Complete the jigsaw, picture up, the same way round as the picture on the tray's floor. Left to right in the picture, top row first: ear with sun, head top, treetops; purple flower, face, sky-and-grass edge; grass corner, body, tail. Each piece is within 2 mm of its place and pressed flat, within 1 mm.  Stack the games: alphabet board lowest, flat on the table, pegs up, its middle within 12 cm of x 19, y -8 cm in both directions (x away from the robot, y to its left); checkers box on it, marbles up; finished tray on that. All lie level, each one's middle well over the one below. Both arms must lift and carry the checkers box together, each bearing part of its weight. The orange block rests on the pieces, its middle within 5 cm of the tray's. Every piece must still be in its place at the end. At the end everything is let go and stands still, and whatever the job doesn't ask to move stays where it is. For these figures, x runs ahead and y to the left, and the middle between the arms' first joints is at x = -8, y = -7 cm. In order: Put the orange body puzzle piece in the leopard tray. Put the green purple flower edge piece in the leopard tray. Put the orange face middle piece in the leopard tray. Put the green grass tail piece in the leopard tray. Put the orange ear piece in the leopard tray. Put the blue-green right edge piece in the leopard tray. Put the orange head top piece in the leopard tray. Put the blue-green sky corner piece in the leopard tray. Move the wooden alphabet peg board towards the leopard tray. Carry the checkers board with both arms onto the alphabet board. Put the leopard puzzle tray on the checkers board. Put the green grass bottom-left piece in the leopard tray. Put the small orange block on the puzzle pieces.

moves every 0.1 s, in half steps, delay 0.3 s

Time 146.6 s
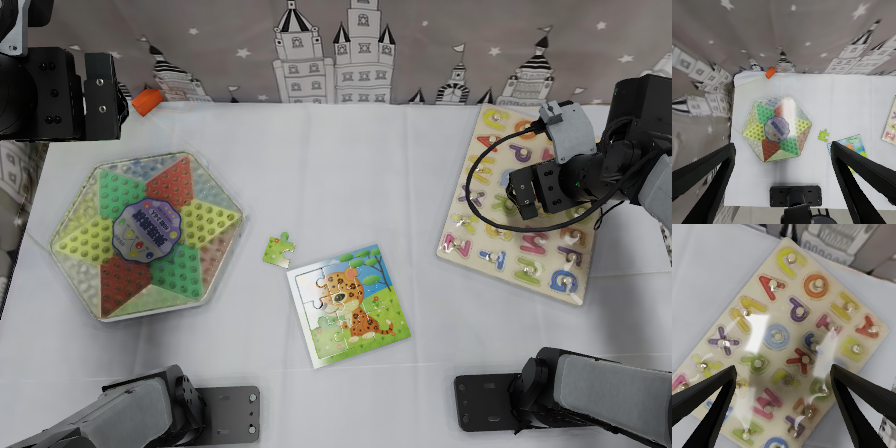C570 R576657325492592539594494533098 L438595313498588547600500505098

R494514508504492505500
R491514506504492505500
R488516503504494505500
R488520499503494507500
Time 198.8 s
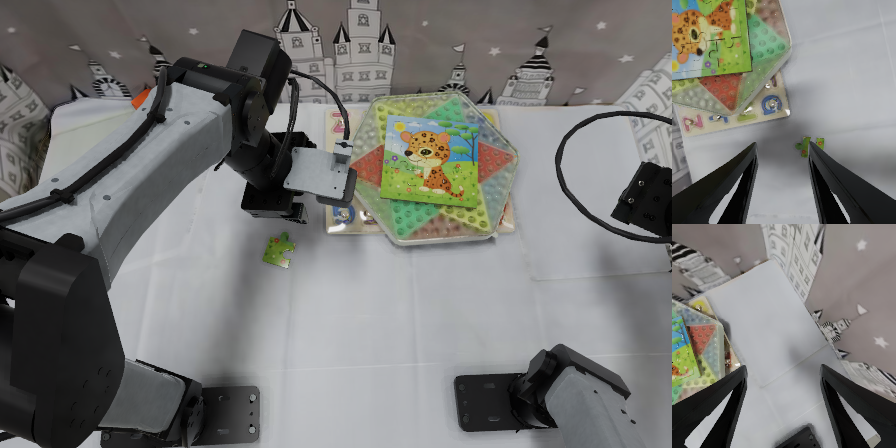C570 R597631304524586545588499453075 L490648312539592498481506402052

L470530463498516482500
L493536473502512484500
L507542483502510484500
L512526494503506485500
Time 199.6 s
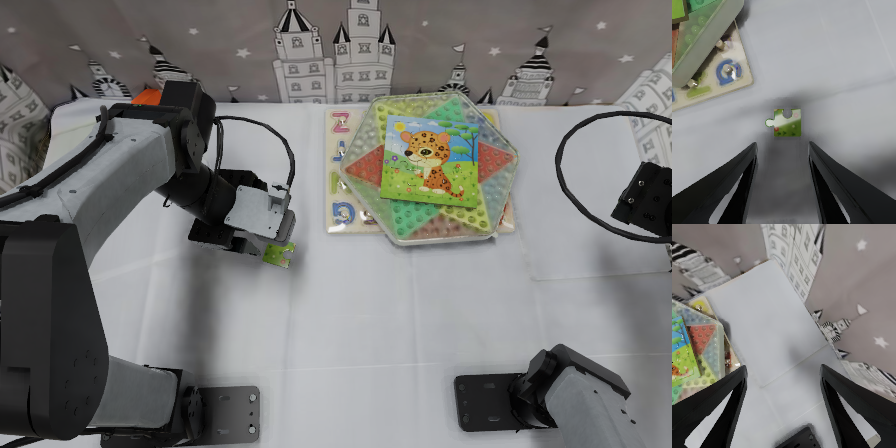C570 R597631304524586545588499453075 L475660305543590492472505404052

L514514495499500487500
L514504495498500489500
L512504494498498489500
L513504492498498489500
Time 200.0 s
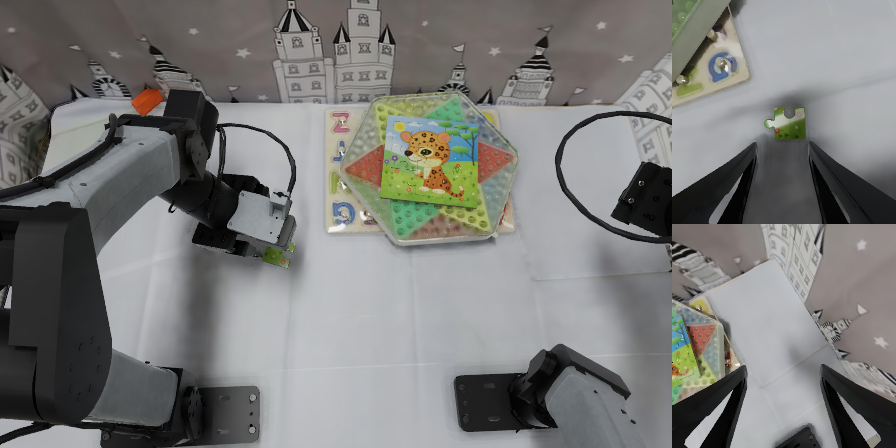C570 R597631304524586545588499453075 L475664305544590493471506404052

L511508491497498488500
L511508491495498489500
L513502492495498489500
L513494492497498488500
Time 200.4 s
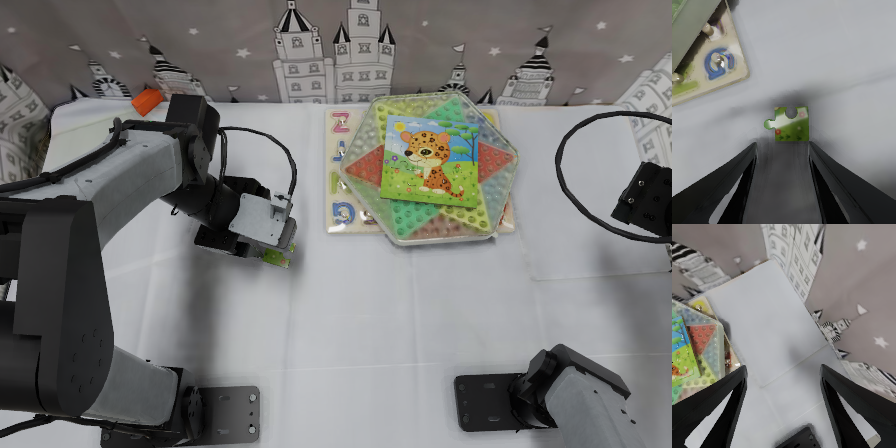C570 R597631304524586545588499453075 L475666306544590494471507405052

L513492489495498489500
L514492488495498489500
L514492488495498489500
L511492488497498490500
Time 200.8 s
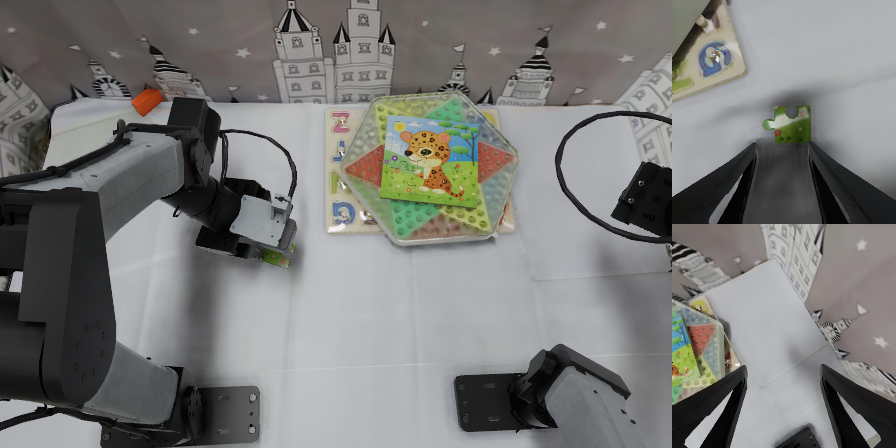C570 R597631304524586545588499453075 L475668306544590494471507405052

L507492493497500493500
L505492496
L501494498
L500494500
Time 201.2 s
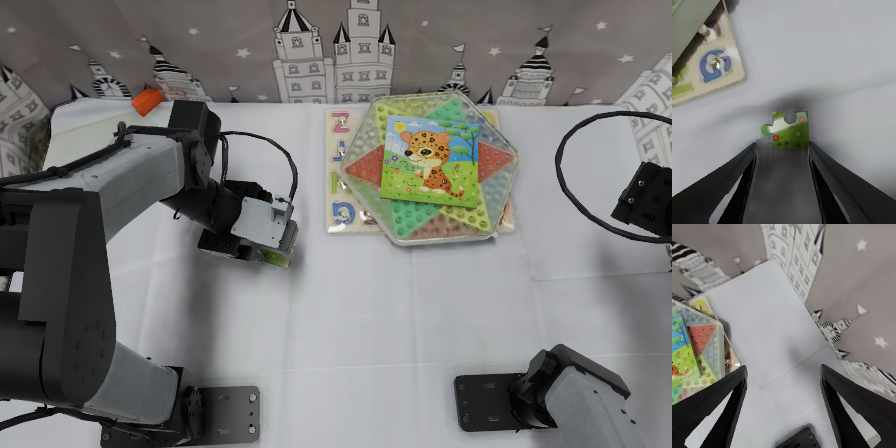C570 R597631304524586545588499453075 L477668305547588493472507404052

L499496502
L498496503
L499496504
L499496504
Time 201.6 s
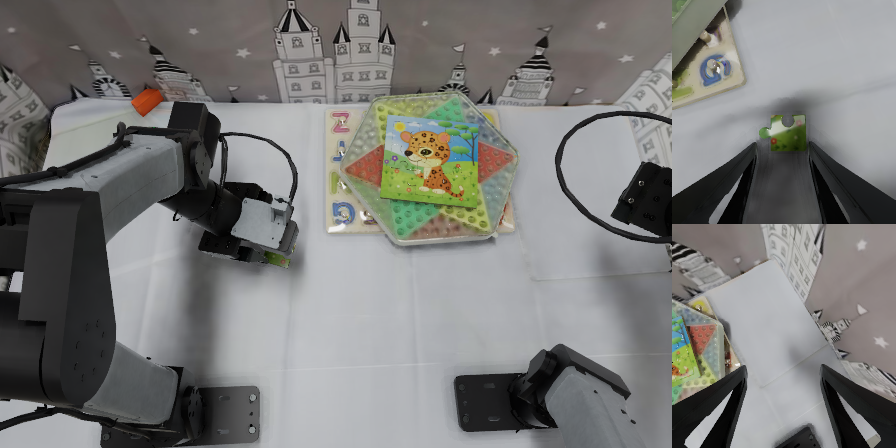C570 R597631304524586545588499453075 L477667304548587491472506404052

L499496504
L499498504
L499498504
L499500504
hold
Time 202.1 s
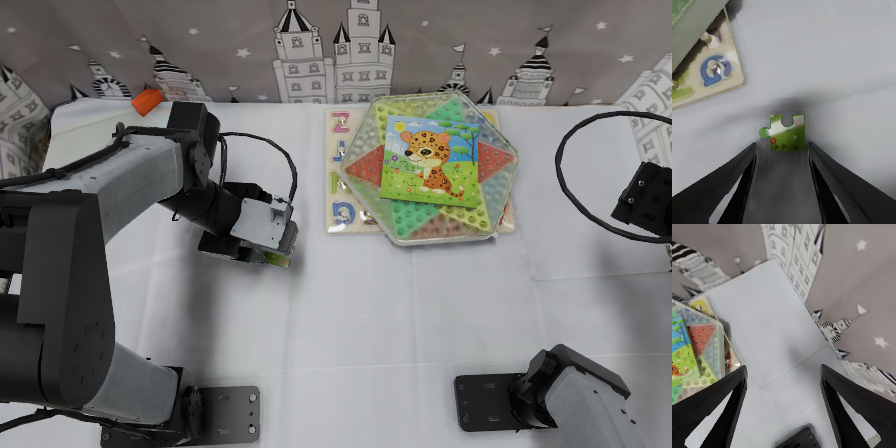C570 R597631304524586545588499453075 L477667304548587492472506404052

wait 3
L502506497497500500500
L505510494494500501500
L506512492492502501500
L504516491490500500500
L504522488489500502500
L503522485487500501500
L503522485487500501500
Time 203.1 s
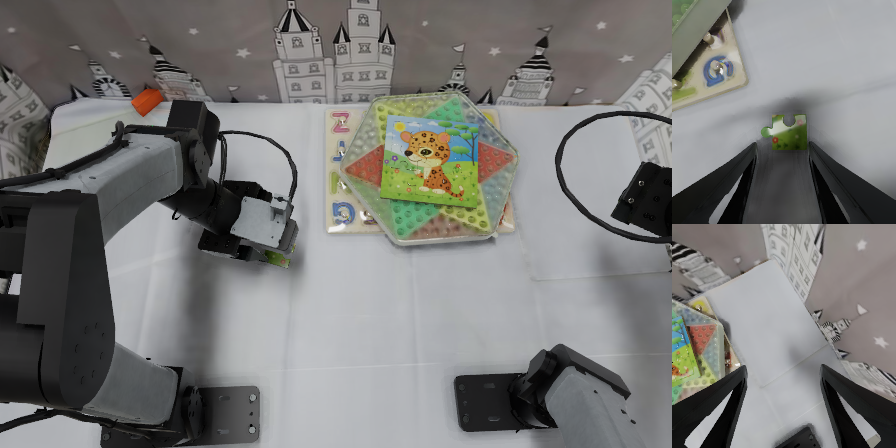C570 R597631304524586545588499453075 L477667305548587492472507404052

L503518485489500502500
L504514488492500501500
L504510491494500501500
L503512490494500501500
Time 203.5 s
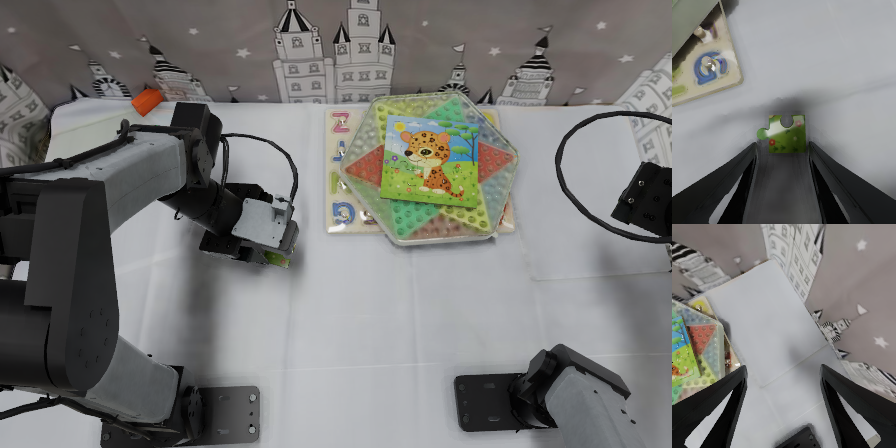C570 R597631304524586545588499453075 L477669304548587489472504404052

L503510490494500501500
L503510490494500501500
L503510490494500501500
L501510491494500501500
L499508494
L499506494
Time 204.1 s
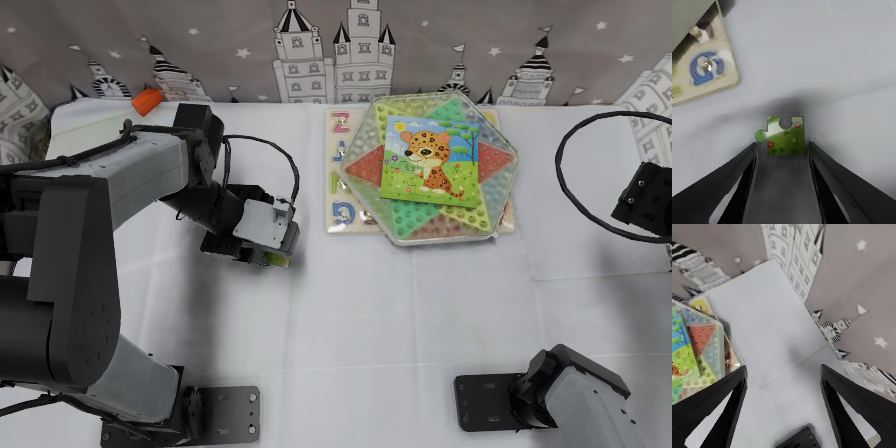C570 R597631304524586545588499453075 L478669303548587488471503404052

L500502497
hold
hold
hold
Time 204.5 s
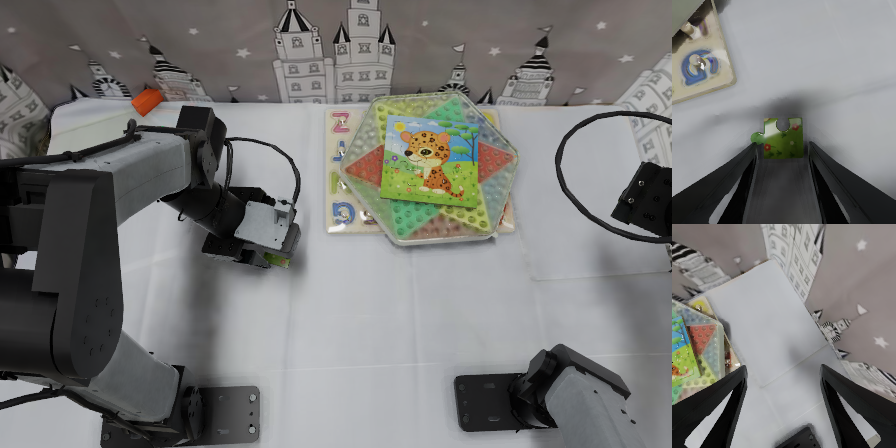C570 R597631304524586545588499453075 L478670303548587486471501404052

L498500499500500500482
L498500499500500500482
L498500499500500500490
hold
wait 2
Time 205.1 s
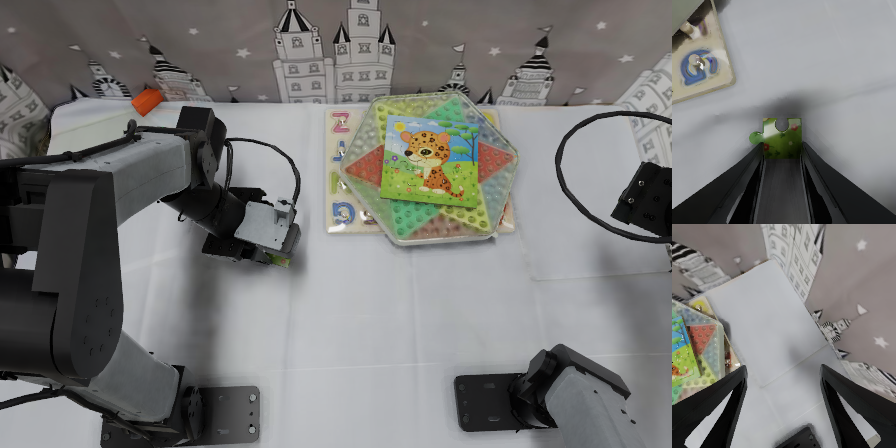C570 R597631304524586545588499453075 L478670303548587486471501404038

L499492504504500501507
L501482508510500500500
L501458506521500498500
L500434503534500497500
L501420506531500498500
L503420510520500500500
L522424518504498501500
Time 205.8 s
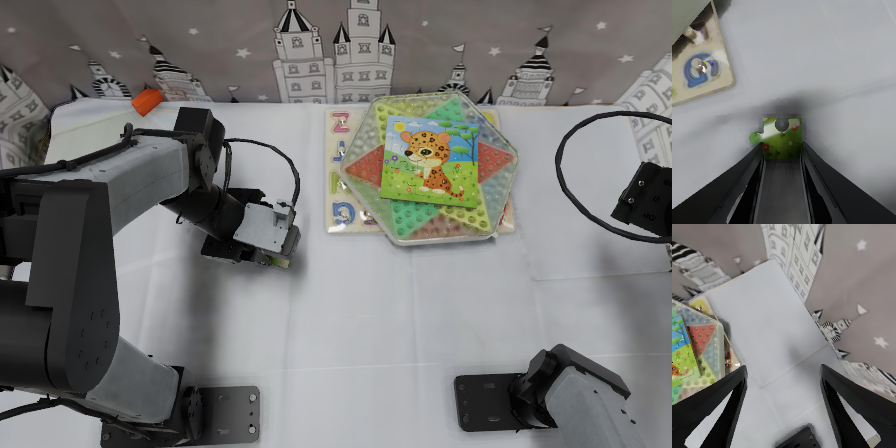C570 R597631304524586545588499453075 L478668302548587490471504404038

L540418526497496500500
L561432539497492500500
L570454540496488499500
L572478540490486500500
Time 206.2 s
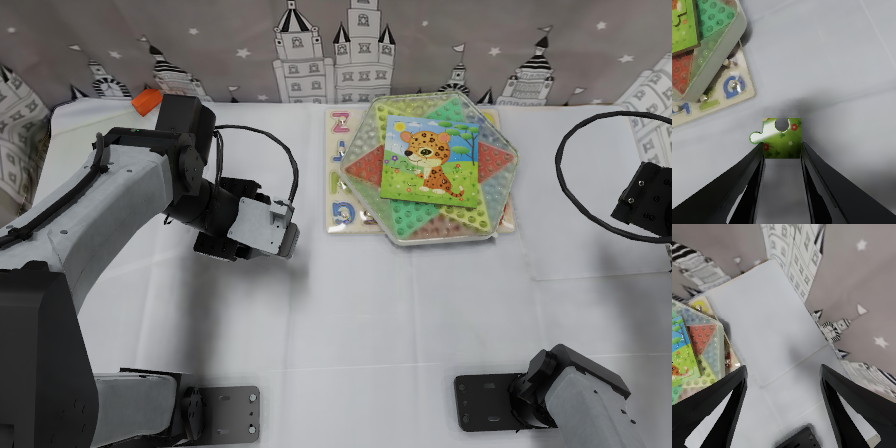C570 R597631304524586545588499453075 L479657303549587498471514405038

L574488548490484500500
L578486559496482499500
L582484564498482499500
L584484565500482497500
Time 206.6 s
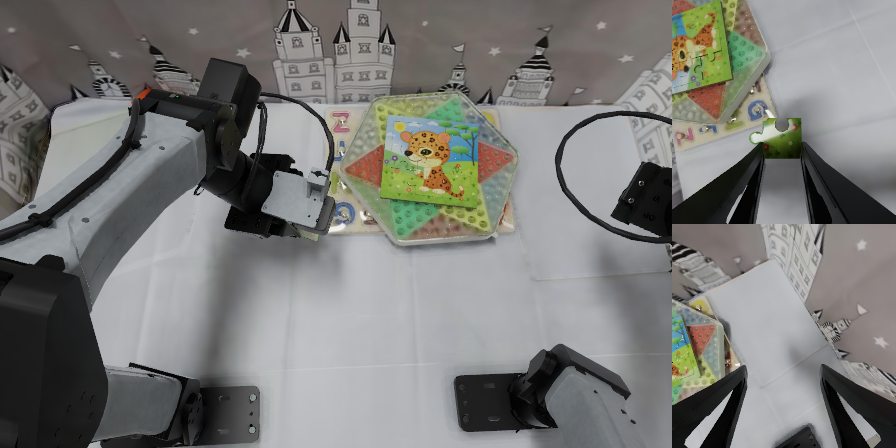C570 R597631304524586545588499453075 L491651307549587495472510405038

L584484568500482497500
L584486568500482497500
L584488565502482497500
L579490562502484497500
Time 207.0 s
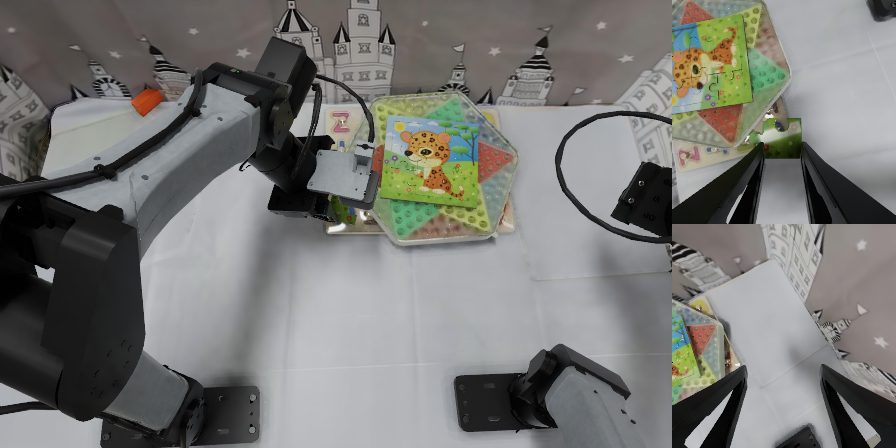C570 R597631304524586545588499453075 L503651313548587492477504403038

L569492555502486497500
L549490548502488497500
L538496540505490496500
L531500535505492496500
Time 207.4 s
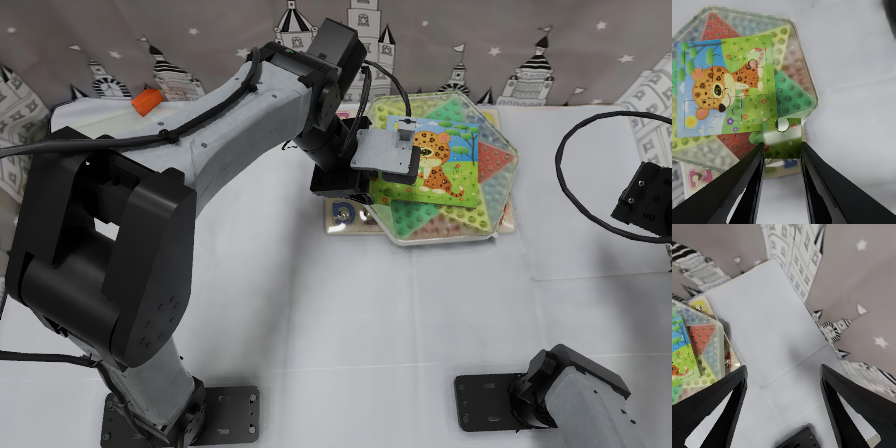C570 R597631304524586545588499453075 L515651320549587492482501402038

L534504535507494497500
L534504535508496496500
L533500533508496496500
L525498530509496494500
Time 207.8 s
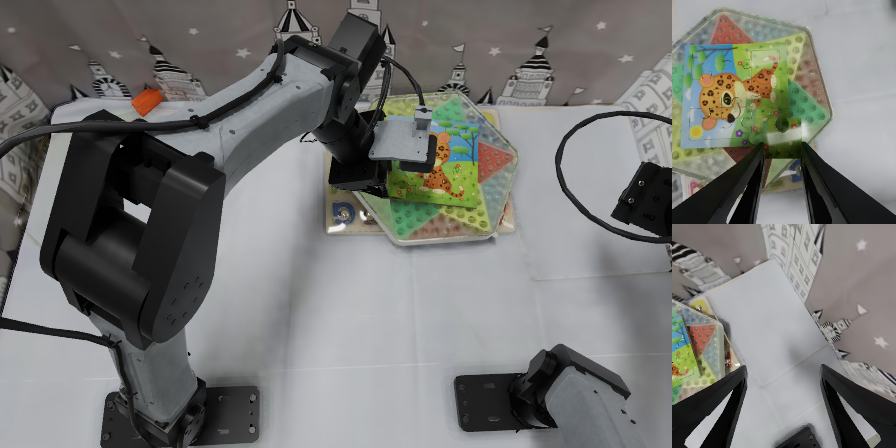C570 R597631304524586545588499453075 L520653323549587492487499401038

L521500530511498495500
L517502527511498495500
L517506524510498497500
L515504521508498496500
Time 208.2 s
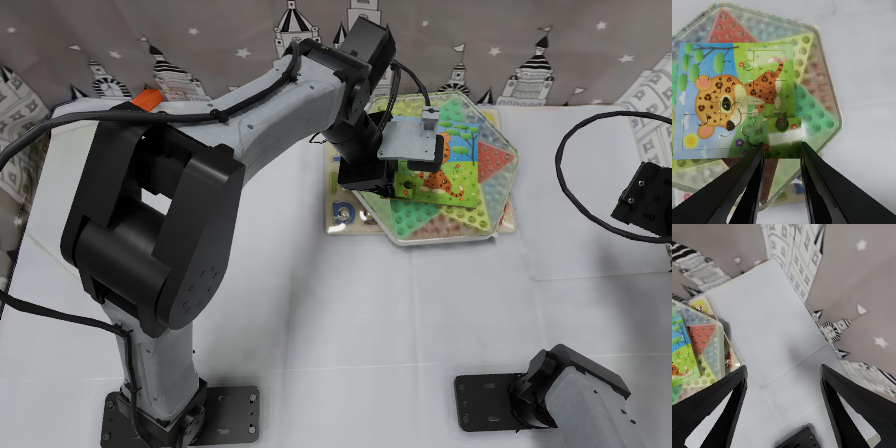C570 R597631304524586545588499453075 L522655324549587492488498401038

L513502517507500497500
L511500515507500497500
L509500514
L509500514
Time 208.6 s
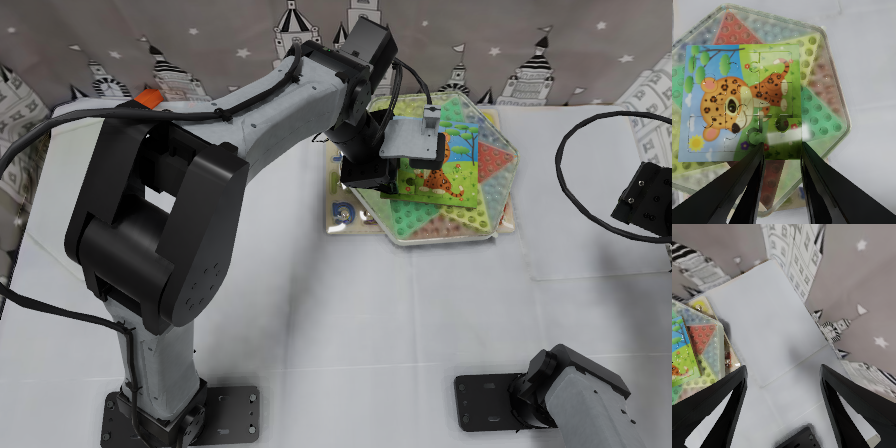C570 R597631304524586545588499453075 L523656325550587494488500401038

L511500513
L509500511
L506498509
L504496508
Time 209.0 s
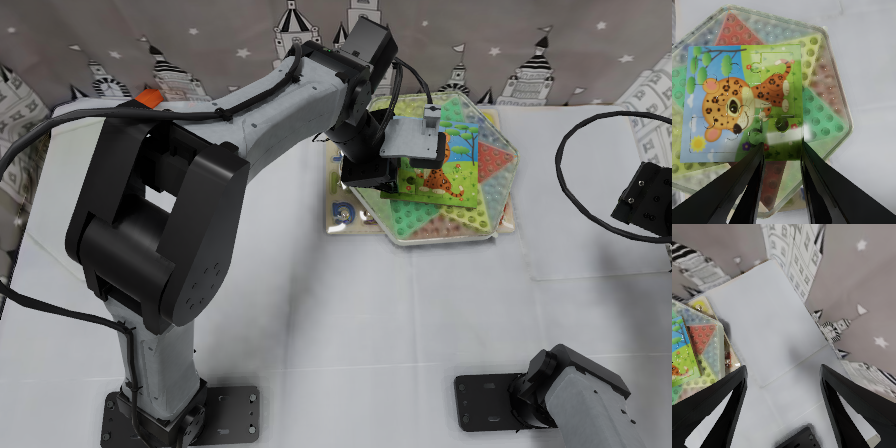C570 R597631304524586545588499453075 L523656326550586494488500401038

L503496507
L502496504
L500496503
L500496503
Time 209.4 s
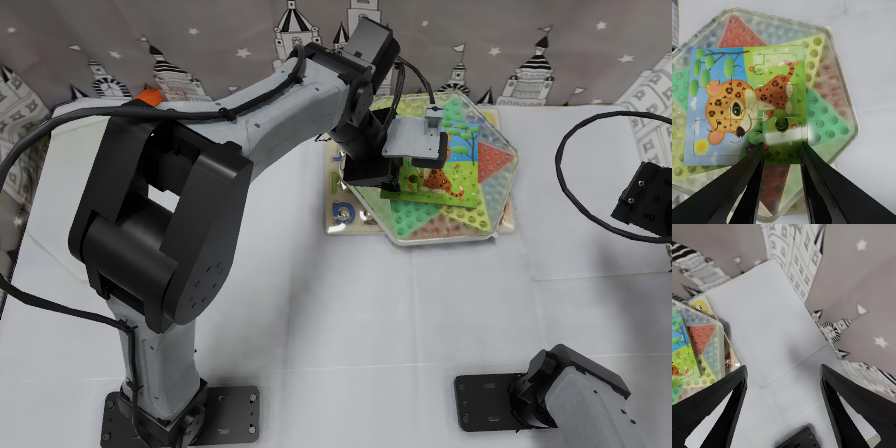C570 R597631304524586545588499453075 L524657327550586496488502401038

L500496503
L500496503
L502496501
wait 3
L497504500497498500500
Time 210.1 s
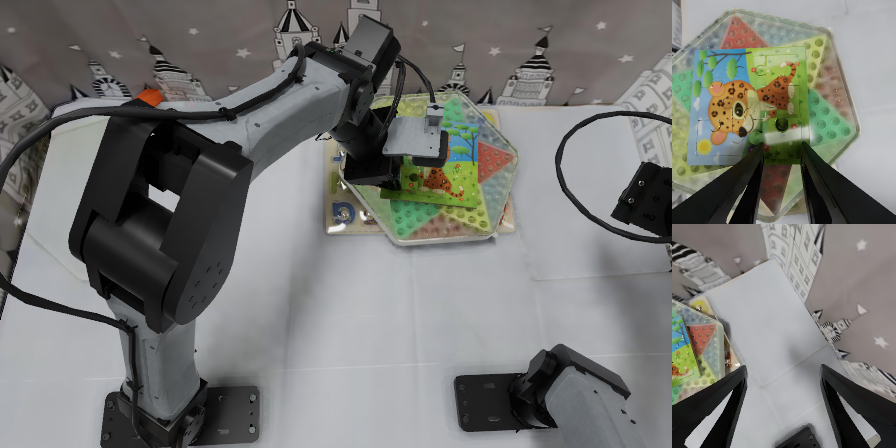C570 R597631304524586545588499453075 L524656327550586496488502401038

L494510501496496502500
L493514503496496502500
L494514501
L494512501
L497508500
L497506500
L496506499
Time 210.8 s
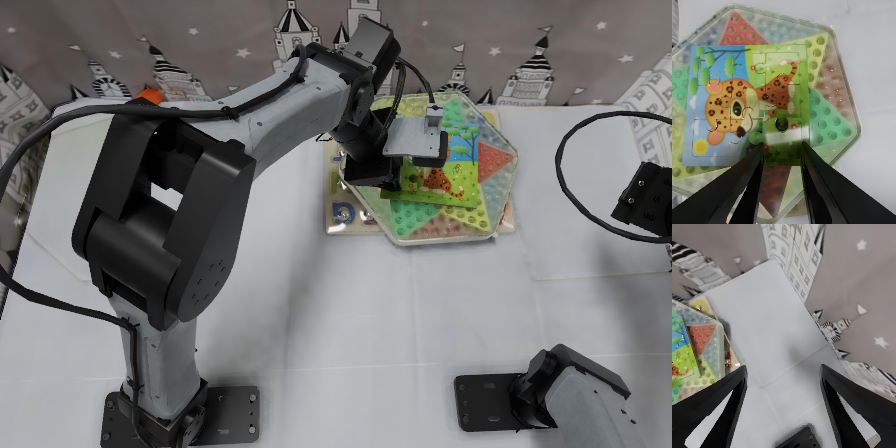C570 R597631304524586545588499453075 L524657327550586496489501401038

L496506499
L496506499
L496506499
L496506499
L497504498
L497504498
L497504498
L497504498
L497504498
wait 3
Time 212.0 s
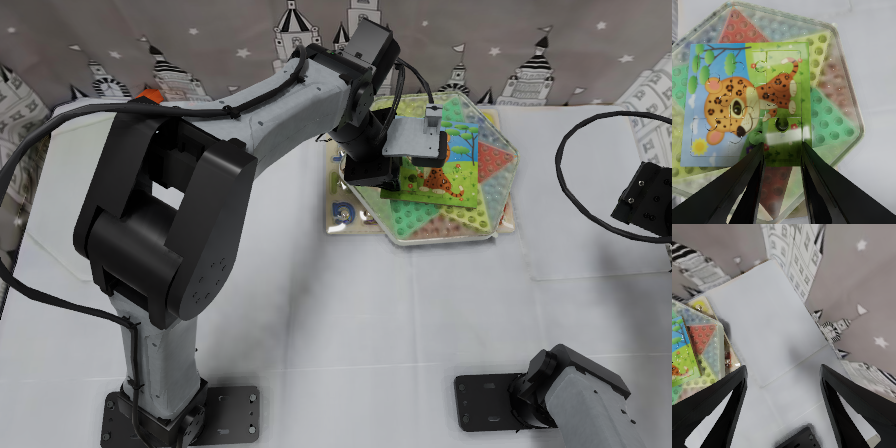C570 R597631304524586545588499453075 L524658327550587496490501401038

L502502497
L504502495
L505502496
L505500496
L507498497
L505498496
L504498498
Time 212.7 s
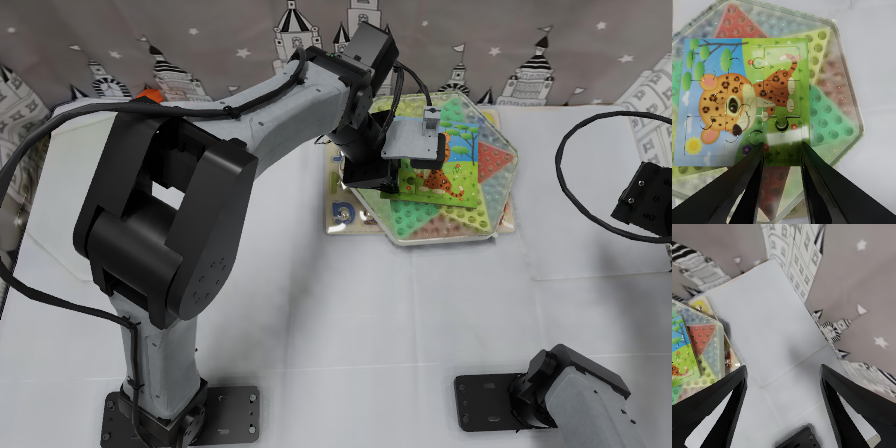C570 R597631304524586545588499453075 L524659327550587495490500400038

L504498498
L504498498
L503498500
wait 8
L500496500
L500496500503502500500
L500496500
L500496500
L500496500
L500496500
L500496500
L500494500
L500494500
L500494500
L500494500
L500494500
L502494501
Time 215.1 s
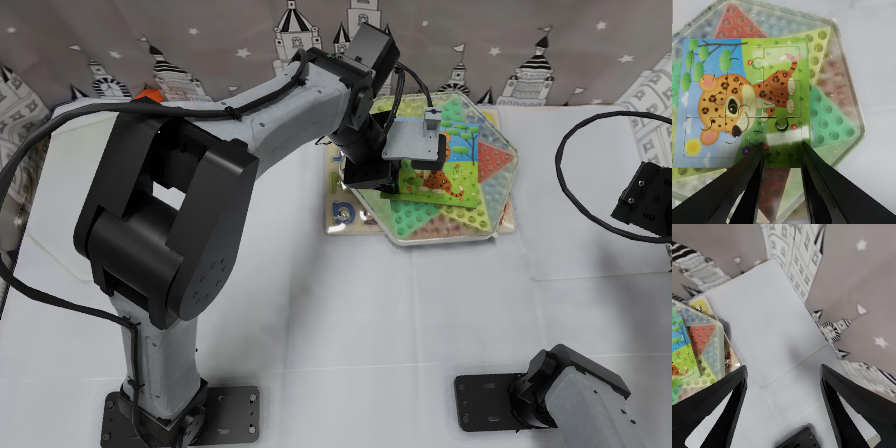C570 R597631304524586545588499453075 L524659327549587495490501401038

L502496501
hold
hold
hold
L498500503
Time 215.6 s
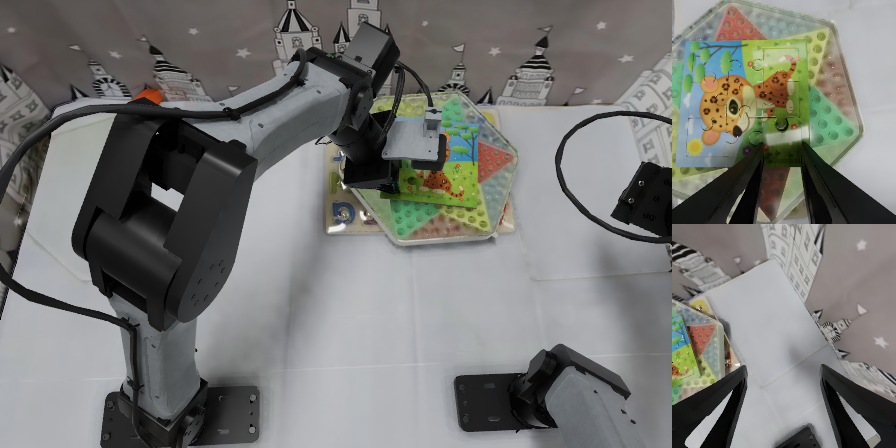C570 R597631304524586545588499453075 L524659327550587496489501401038

L495500506
L495500506
L496500505
L499500504
L499500504
L499500504
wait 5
L499504502
L497504500
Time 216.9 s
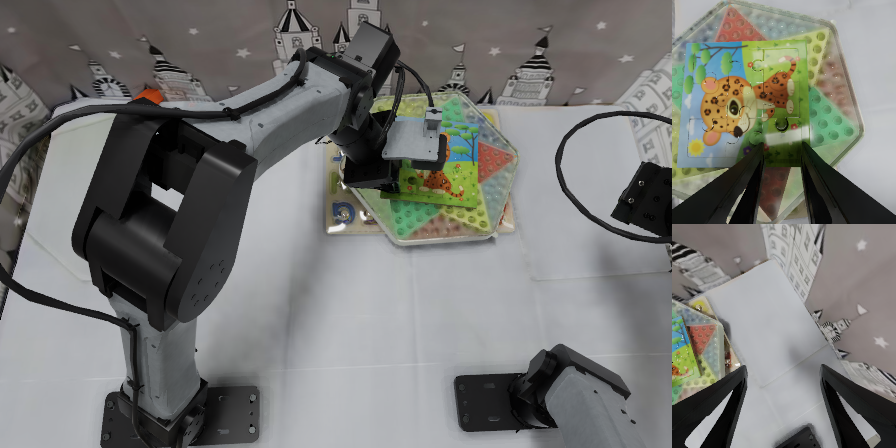C570 R597631304524586545588499453075 L524658327550587496489502401038

L498504499
L498504499
L501504498
L501504498
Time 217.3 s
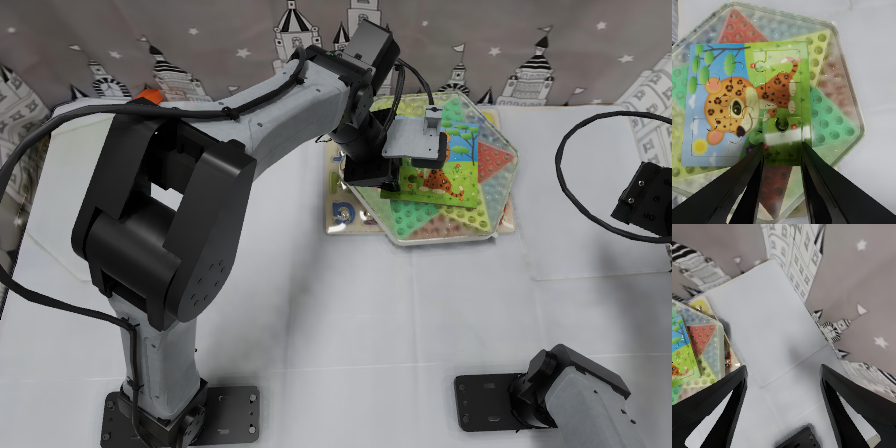C570 R597631304524586545588499453075 L524658327550587496489502401038

L501504498
L501504498
L500504500
L500504500
L501504498
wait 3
L502502497
L505504494
L505504494
L504504495
L502504497
L502504497
L502504497
L502504497
L501504496
L501504496
L499504494
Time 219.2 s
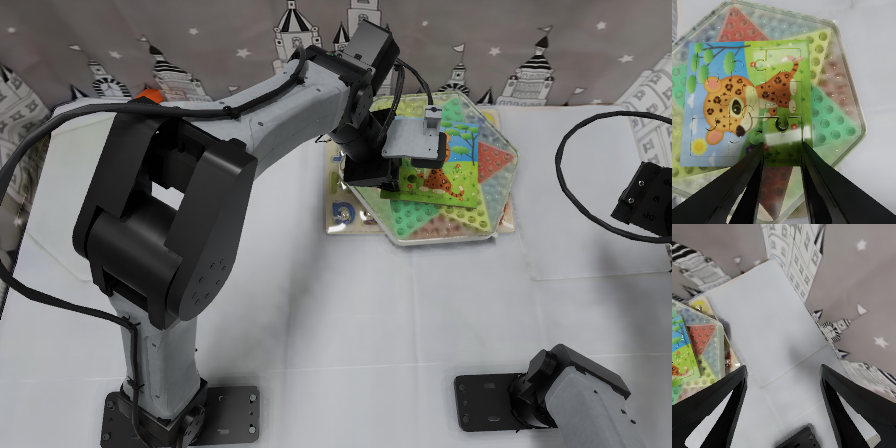C570 R597631304524586545588499453075 L524658328550587496489502401038

L499502494
hold
hold
hold
